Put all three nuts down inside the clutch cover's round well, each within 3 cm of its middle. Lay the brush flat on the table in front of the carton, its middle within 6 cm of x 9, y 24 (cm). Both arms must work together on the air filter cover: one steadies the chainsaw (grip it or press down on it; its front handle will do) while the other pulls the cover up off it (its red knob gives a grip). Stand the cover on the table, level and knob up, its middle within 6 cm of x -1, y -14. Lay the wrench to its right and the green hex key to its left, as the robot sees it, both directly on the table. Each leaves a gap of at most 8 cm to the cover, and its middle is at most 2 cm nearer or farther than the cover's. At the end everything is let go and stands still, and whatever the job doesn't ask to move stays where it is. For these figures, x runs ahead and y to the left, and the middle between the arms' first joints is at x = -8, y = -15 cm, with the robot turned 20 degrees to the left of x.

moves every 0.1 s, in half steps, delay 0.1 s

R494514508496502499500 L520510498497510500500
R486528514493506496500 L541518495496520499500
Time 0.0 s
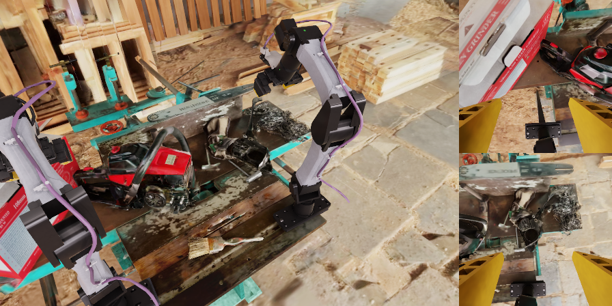C541 R533628474477587543587498549093 L381632386480589541588498548093

R478544523488508495500 L566530489493532499494
R473556530484512495500 L583528487495542503494
R480546528488512495500 L573516487497538503500
R477550531488516495500 L573518487497538503500
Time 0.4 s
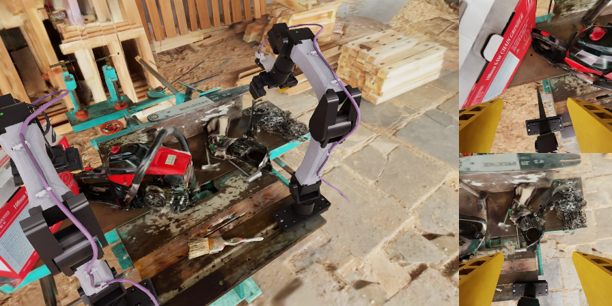C541 R530634477479590538588500548093 L389637385487591538593499535088

R475554534487516494500 L575524487496540502500
R477550531487516494500 L570528487494536501500
R475558534485516493500 L571526486494538501492
R473560532485518493500 L574526486494540501492
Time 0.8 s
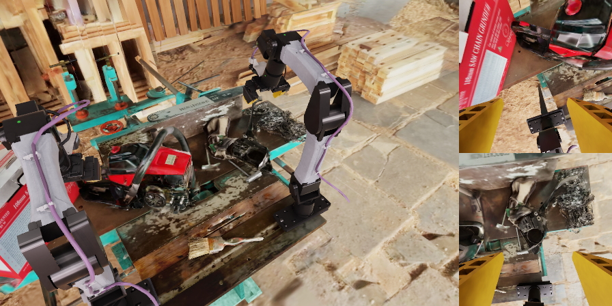C541 R526641481483593532590501544093 L400641384493592538598500518086

R477550528488516493500 L565524486494536501500
R476556529486516491500 L568526483494536501500
R476558532486518491500 L572530481494538501500
R479548529489516494500 L564528482494534501500
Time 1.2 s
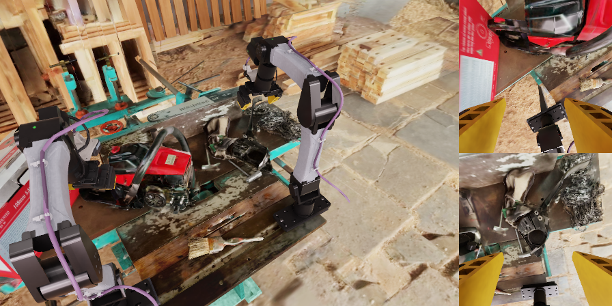C541 R522650485488596525592501538093 L411645383500594535600500499080

R476550532489516494500 L564528485493534502493
R475548537489516494500 L566530489495536503493
R478538533491514495500 L559528488495532503500
R480548538495512496483 L557528490495532503500
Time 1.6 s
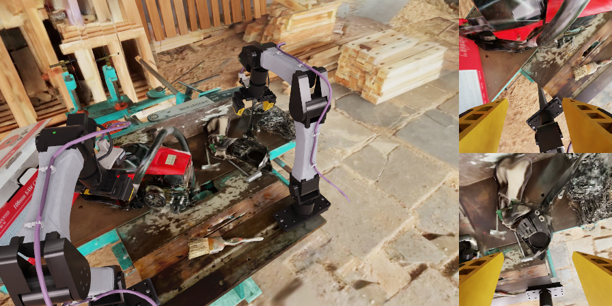C541 R518660490493598517595501532093 L423651381508595530597499477074

R481554539498508499483 L560528493496534505500
R485540531501506498491 L549522494497526503500
R486556533501504498483 L546526494496526505500
R488570534498504499483 L547526497495530509500
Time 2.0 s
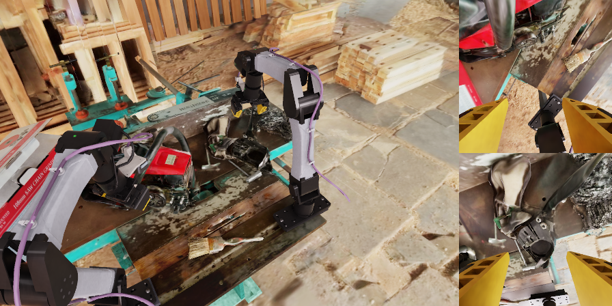C541 R516666495493598516595502530073 L433655379512596525591500459074

R493562525497504497491 L538524498496524507500
R493574531497504497481 L541528500494528508500
R495578535498504499482 L543534501492530509500
R497562526498502499490 L537528499492526509500
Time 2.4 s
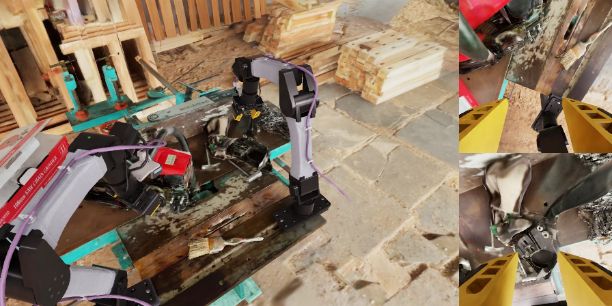C541 R513674500493598517595502530047 L440658379512597521584502445074

R499564520496502499491 L542532499492530509500
R503560515494502498492 L546534501493536512500
R505564512493502496492 L560542500491546514500
R506570508488502495495 L561546501490550515500
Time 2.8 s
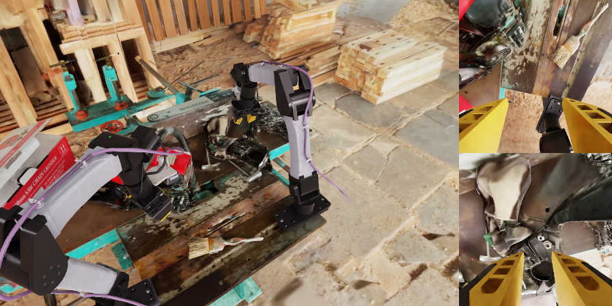C541 R512682503493598518596502529034 L448663379512598515573502431074

R508570499485502493500 L560546503491550514500
R509564495484502495500 L560544503493550515500
R509548492487502494500 L561542501493552515500
R509532492490500497500 L561540501493552515500
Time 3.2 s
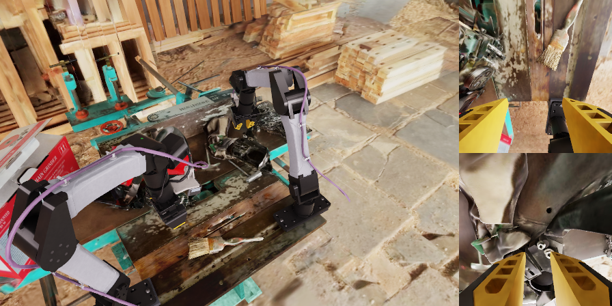C541 R512690504495599513596501529031 L459670379508600506553501415074

R508522494493500496500 L560534505493552512500
R508520494493500496500 L559528510494552511500
R509520492493500496500 L566530510501548506500
R509520492493500496500 L570536509504542501500
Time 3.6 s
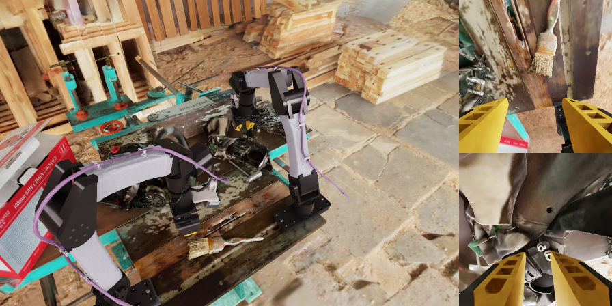C541 R512691505495599513596501529031 L469678379502600500530499405074

R509520492493500496500 L552526506504530498500
R509520492493500496500 L554530510509518492500
R509520492493500496500 L561538511514510486500
R508518491493500496500 L567550506517506483500
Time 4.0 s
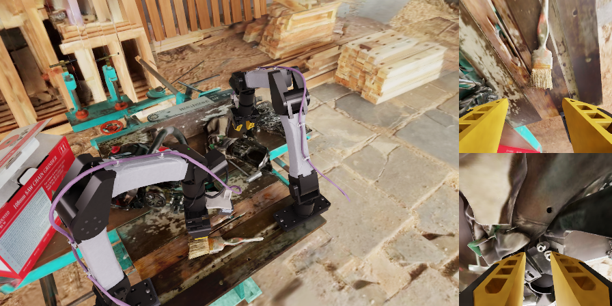C541 R512691505495599513596501529031 L478682380505600503517502401074

R506512492494500498500 L550548502510502488500
R504506493 L536550504506498492500
R504504493 L528546507504496495500
R504504493 L523550501
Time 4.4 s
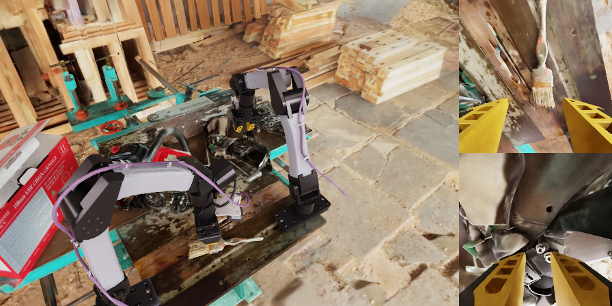C541 R512693504496599511596501529031 L485689381512599509514507401074

R504504493 L517546496
R504504493 L508538494498498506500
R504504493 L501534493496498507500
R504504493 L495532493495498509500
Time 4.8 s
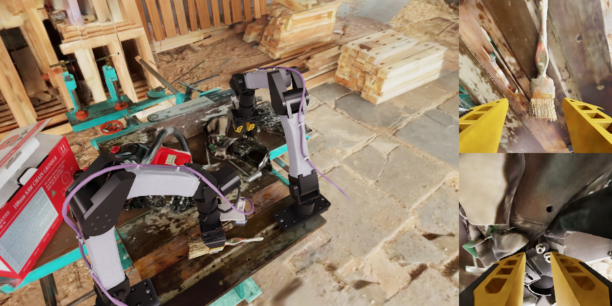C541 R513693504496599511596501529031 L488694381513599509514507401074

R504504493 L492532491494498511500
R502502494 L489532488494498511500
L489532488493500512500
L489526488492500509500
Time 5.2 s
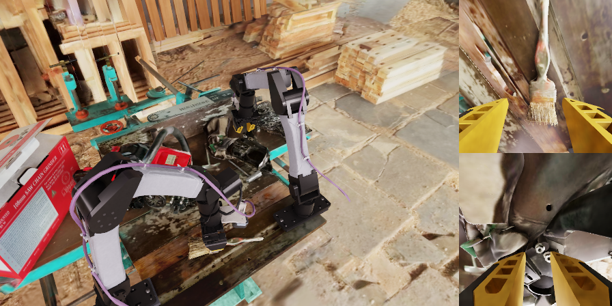C541 R513693504496599511596501529031 L488697381511599508514506401074

L489522488494500508500
L490514490495500506500
L492514491495500506500
L490514490496500507500
L490514490496500507500
L490512490495500506500
L490512490495500506500
L490512490495500506500
L490512490495500506500
L490512490495500506500
L492512491496500507500
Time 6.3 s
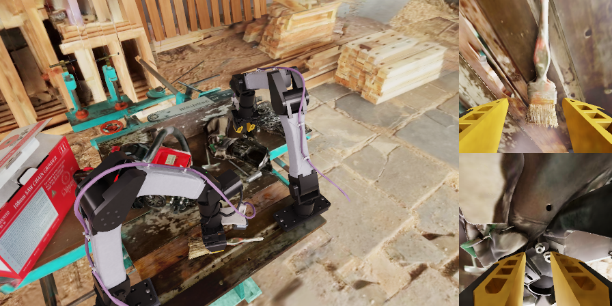C541 R513693504496599511596501529031 L488699381509599507514505401074

L492510491498500506500
L495506493
L495502493
L495502496
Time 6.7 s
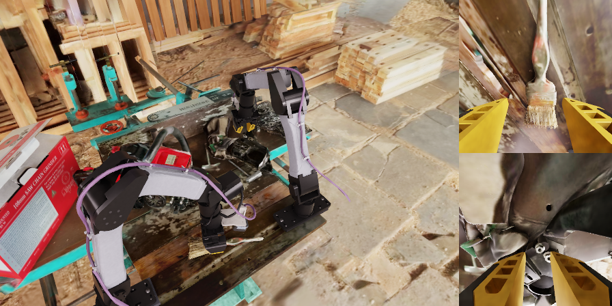C541 R513693504496599511596501529031 L488700380508599506514505401074

L495502496
L495502496
L495502496
L495502496
L497502495
L497502495
L495502496
L495502496
L495502496
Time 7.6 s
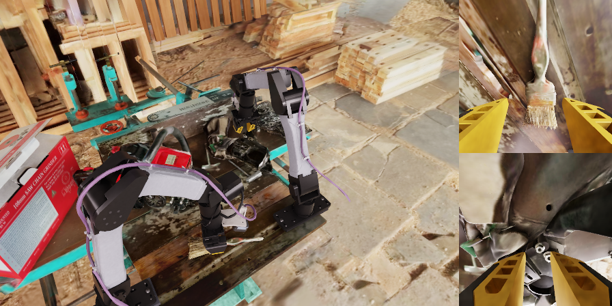C541 R513693504496599510596501529031 L488700380508600506514505401074

L495502496
R503504500 L494508495497500503500
R504510501497500500500 L491514492496500505500
R506512499 L491516492495500506500
R506518499496500499500 L492516494495500506500
R505524497494500498500 L494516495495500506500
R503526497494500498500 L494512495496500505500
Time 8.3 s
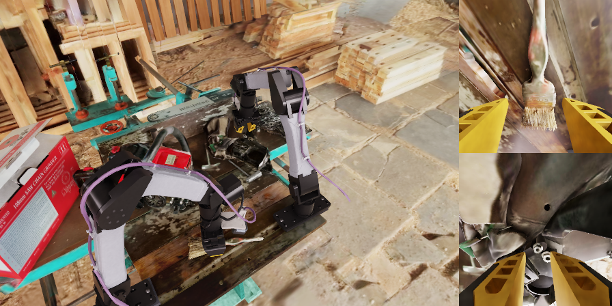C541 R514693504496599510596501529031 L487702379505600504514503401074

R502528494493500496500 L494512495496500505500
R502526494493500496500 L494514495496500505500
R503524497494500498500 L494514495496500505500
R503522497494500498500 L492516494495500506500
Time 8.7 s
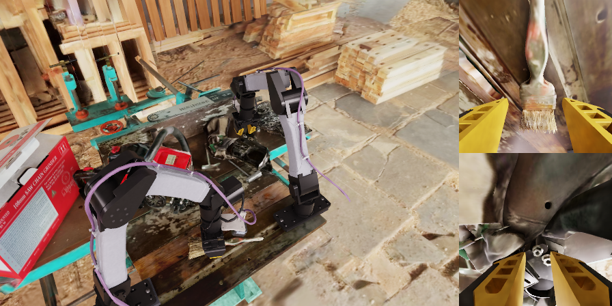C541 R514696504498600508596500529031 L486704379503600502514502401074

R503520497 L492516494495500506500
R503518497 L494512495496500505500
R503518497496500499500 L494512495496500505500
R503522497494500498500 L495510496
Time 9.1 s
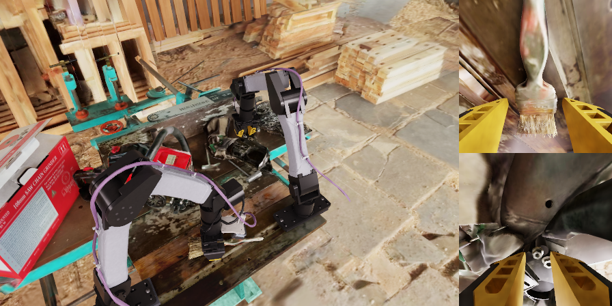C541 R514698503498600506596500529031 L486707378501600500514500401074

R502526494494500498500 L494512495496500505500
R500500500500500500500 L500500500500500500500
R500500500500500500500
L500498500
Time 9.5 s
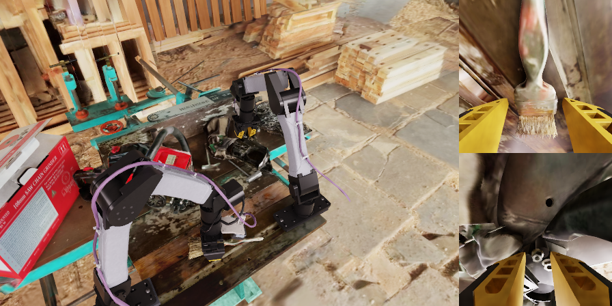C541 R514699503499600505596500529031 L485707378500600500514500401074

L500496500
L500494500
L500492500
L500490500
L500490500
L500488500
L500486500
L499484502
L500484500
R500502500 L500484500
R501506498498500499500 L500484500
R501512498 L499484502
R501514496496500499500 L499484502
R501518496 L503484503
R502522494494500498500 L505484504
R502526494493500496500 L505484504
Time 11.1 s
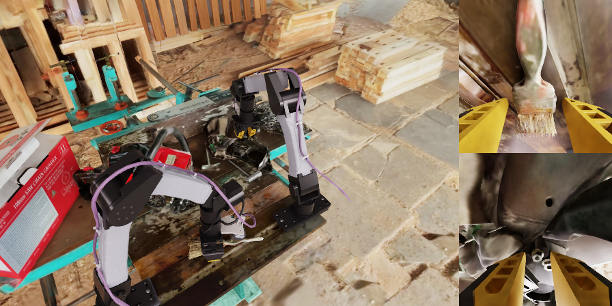C541 R514699503499600505596500529031 L485707378499600499514499401074

R504530493493500496500 L505484504
R504530493493500496500 L505484504
R500500500500500500500 L506484505
L509484508
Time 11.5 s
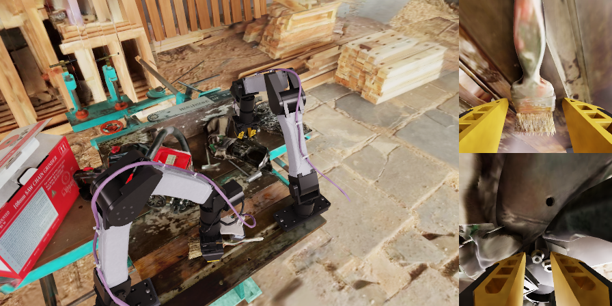C541 R515700503499600504596500529031 L484707377498600499514499401074

L509484508
L509486508
L506488505
L506488505
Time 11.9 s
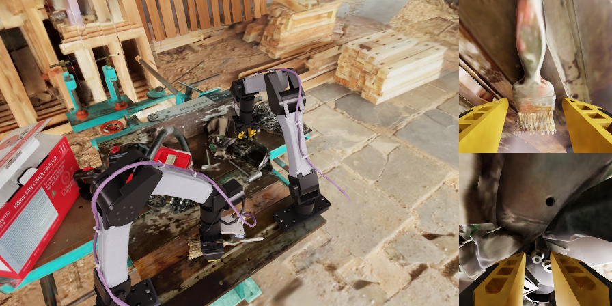C541 R515700503499600504596500529031 L485706377499600499514499401074

R500502500500500500470 L506488505503500497460
R500502500500500500470 L506488505503500497460
R498502499500500500485 L508488506503500497460
R498502499500500500485 L508488506504500495460
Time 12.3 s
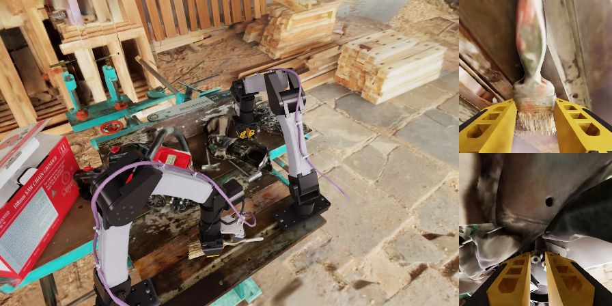C541 R515700503499600504596499529016 L484706377498600499514499401046

R498502499500500500485 L508490506504500495460
L508490506504500495460
R501484496 L512468495
R502466491 L518446481
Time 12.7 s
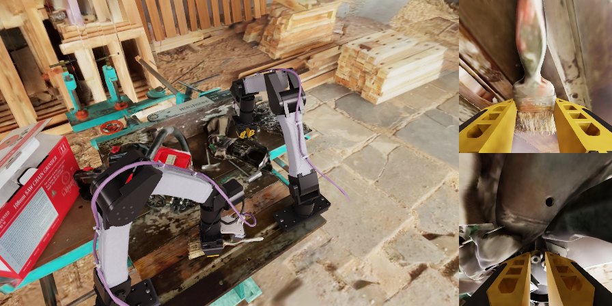C541 R515700503499600504596499529016 L484706377498600499514499401046

R505454481 L499426473
R510442472 L477414471502496494490
R511438468 L462426477501494496490
R515440460 L438450481499492502490
